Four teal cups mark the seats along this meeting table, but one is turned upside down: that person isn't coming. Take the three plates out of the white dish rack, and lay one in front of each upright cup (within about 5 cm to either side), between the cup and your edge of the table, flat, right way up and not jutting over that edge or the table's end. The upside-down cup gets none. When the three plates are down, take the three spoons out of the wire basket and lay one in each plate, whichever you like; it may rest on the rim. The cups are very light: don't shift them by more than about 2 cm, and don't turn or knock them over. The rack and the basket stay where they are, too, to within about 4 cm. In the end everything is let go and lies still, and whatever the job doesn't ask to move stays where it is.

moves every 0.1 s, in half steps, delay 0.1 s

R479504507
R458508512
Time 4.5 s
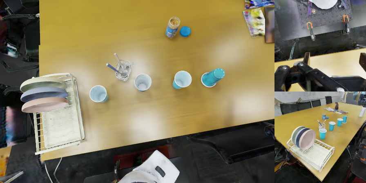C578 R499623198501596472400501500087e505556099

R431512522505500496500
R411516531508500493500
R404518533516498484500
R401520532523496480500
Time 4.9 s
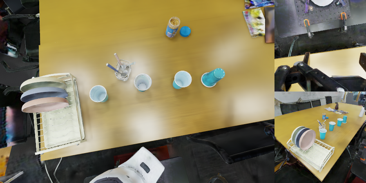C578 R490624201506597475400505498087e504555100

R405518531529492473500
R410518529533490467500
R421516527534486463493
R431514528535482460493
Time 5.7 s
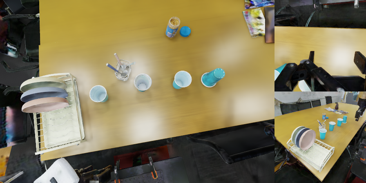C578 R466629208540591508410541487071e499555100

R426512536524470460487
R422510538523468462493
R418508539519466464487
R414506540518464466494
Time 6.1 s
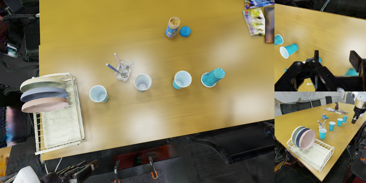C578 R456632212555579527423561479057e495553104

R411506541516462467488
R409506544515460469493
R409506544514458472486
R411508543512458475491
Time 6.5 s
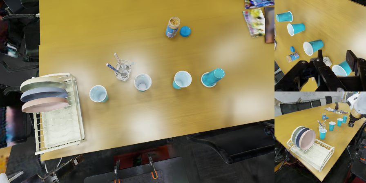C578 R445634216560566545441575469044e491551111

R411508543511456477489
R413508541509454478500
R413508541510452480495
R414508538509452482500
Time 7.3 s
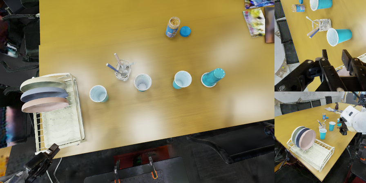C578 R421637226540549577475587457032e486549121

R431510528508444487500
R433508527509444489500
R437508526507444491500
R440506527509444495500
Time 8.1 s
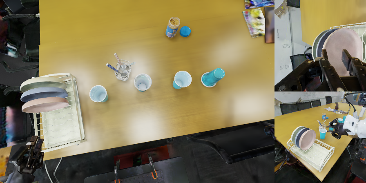C578 R400640234494539592505592461032e485549125

R422524544504464505500
R420524551500474506500
R432518542498484507500
R440516546498492507500
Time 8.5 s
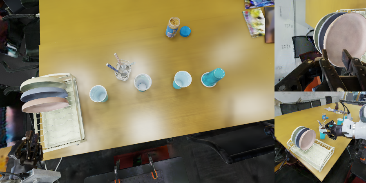C578 R392644239479537591511593465032e484549134

R448514545500496506500
R458508538
R464508538
R473504537
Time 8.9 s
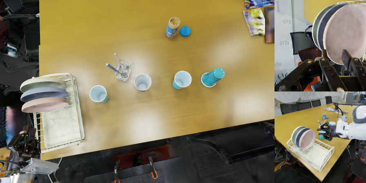C578 R387647244477538590510593464032e483549146

R476502536
R479500532
R483498531
R484498529
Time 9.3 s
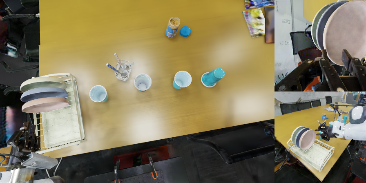C578 R385648247477538590509593463032e483550152

R485498531
R485498531
R488496527
R491494522
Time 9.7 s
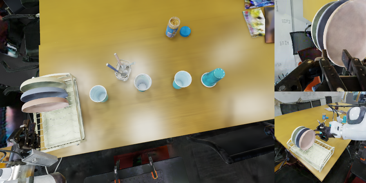C578 R384649249477538590509593463032e483551155

R492492520
R493490515
R494488515
R494488515
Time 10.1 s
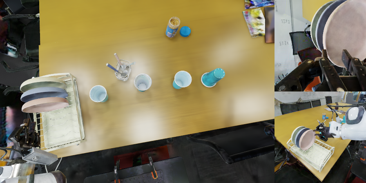C578 R384649250477538590508593463032e483551157

R496490512
R497496510
R498500505
hold
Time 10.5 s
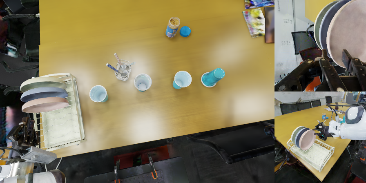C578 R383648251477536590509593465032e483552158

hold
hold
hold
hold
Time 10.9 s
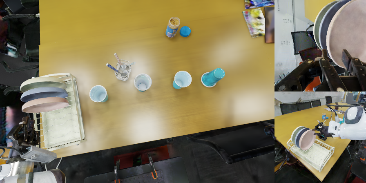C578 R383649252477536590509593465032e483552159

R499506515505500502500
R497512533511500502500
R491522554519500506500
R487534568525500510500
R481538568522500514500
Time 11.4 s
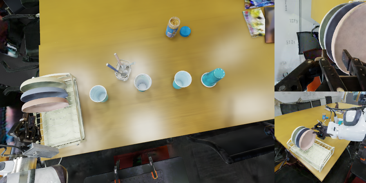C578 R384648258477526594510596476032e482555165

R475540562517500513500
R473532552508500512500
R473522543503500509500
R476512534499500509500
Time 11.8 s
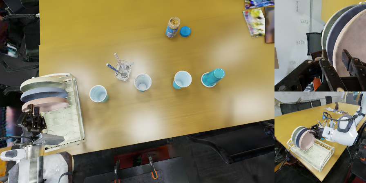C578 R382653268476518595508598483032e481560176

R479506526498500507500
R484502514500500506468
R487502505499500504468
R489502498499500503471
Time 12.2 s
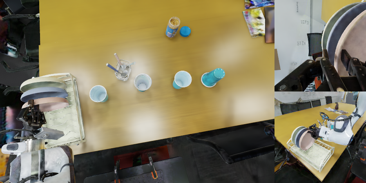C578 R381654272476518595505598483019e481563180

R490500495501500502481
R492496496501500502490
R495496498501500502493
R497496499501500502493
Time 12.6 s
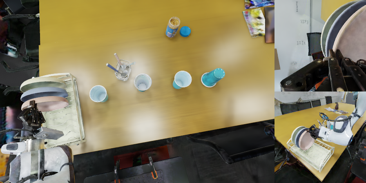C578 R380654271476518595505598482007e480563181

R499498498501500502493
hold
hold
hold
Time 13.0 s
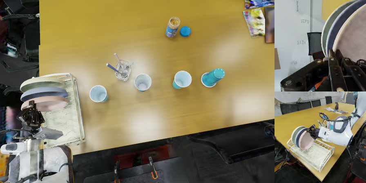C578 R379654271475518595506598483007e480563181

hold
R502478499
R504460499
R504422499
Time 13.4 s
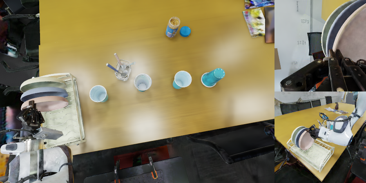C578 R379654271476517595505598483006e480562179

R503390497
R504368494
R507356489
R509372489498498494493
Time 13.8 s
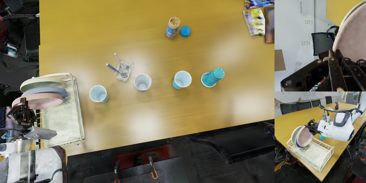C578 R378638273476516596501599484006e481558172

R510392486497498492493
R511436488497498492493
R509470490497498491493
R508494493495498491493
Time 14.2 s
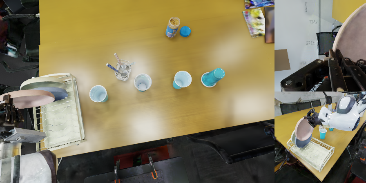C578 R378624272475514596500599485006e483553163

R508508493495498491493
R509508495495498491493
R506508494495498491493
R506504494496500493493
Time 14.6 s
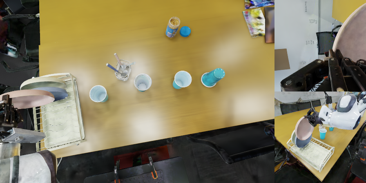C578 R379625272475516595502599484006e483553162

R504500494
R502498495
R502496495
R503498497
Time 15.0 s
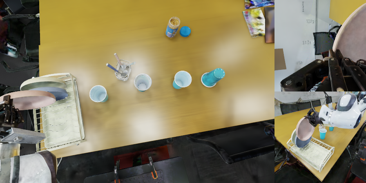C578 R379625271475518595504598482006e483553162

R504500499
hold
hold
hold
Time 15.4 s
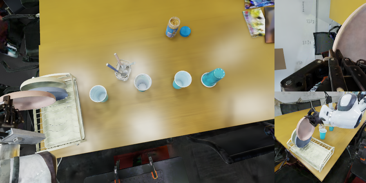C578 R379625271476518595504598482006e484552161

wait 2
R509482497
R519464493
R545468484493504498493
R569478474486506496493
R584498467476512491493
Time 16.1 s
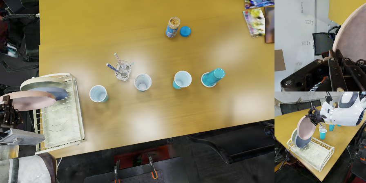C578 R383622270477522595503597478006e484551155

R591512464467516490493
R586520466463520490493
R578524469460522488493
R573528473458524489494
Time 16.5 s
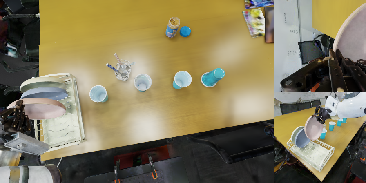C578 R396625265488542590504591459006e486549144

R569534474456524490494
R567536475457526492494
R565540473457526492494
R569542472457528492494
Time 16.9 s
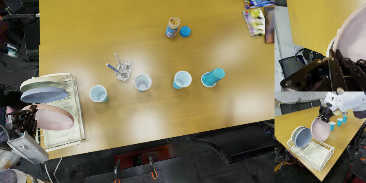C578 R406630261501562579498579438006e486548139

R570544470457530492494
R572548471458532493494
R574548470458532493494
R575550472456534496494
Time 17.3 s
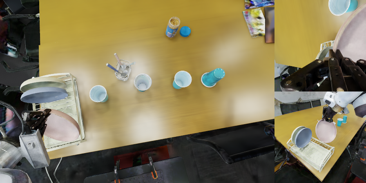C578 R416636257513577563486564425006e487548137

R574548475457534498494
R573548479458534502494
R571548484457536504494
R572552488458536506494
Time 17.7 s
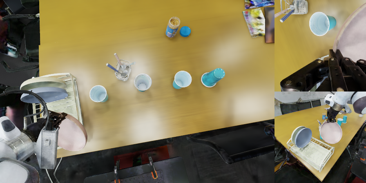C578 R429642253521587544469548418006e488548138

R571556490456536509494
R568560495458534514494
R570562501457534517494
R572562505458534521494
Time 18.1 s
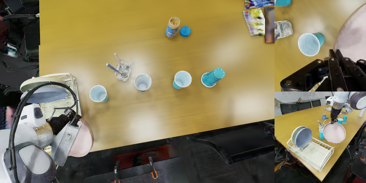C578 R440649251520595524449531420006e490548141

R572564507459532523494
R570564507461530528494
R570564506464530529494
R570568506466526531494
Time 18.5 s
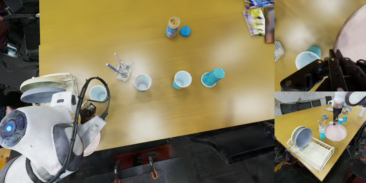C578 R452656253508600506431510428006e492548147

R568572502468522530494
R564578501473514526494
R559584501476510523494
R550592504482504517494
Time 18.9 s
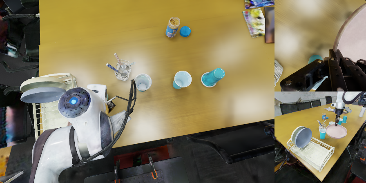C578 R463663254493600494423491437006e495549152

R542600507489500510494
R532608506492498507494
R523614505493496504494
R512616504492496503494
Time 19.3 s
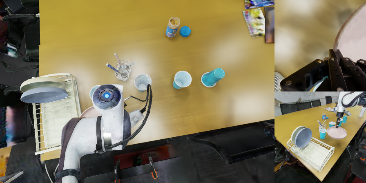C578 R471675256489599492422487439006e497551160

R508616504494494502494
R501612504494494500494
R499606503494494500494
R496598501493492498494
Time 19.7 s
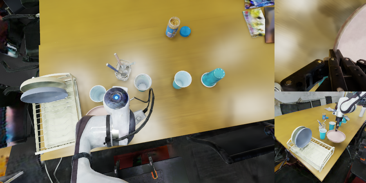C578 R471688257487599492422485440006e498554168

R494590500495492498494
R494580500495492498494
R494574500495492498494
R494568500494492496494
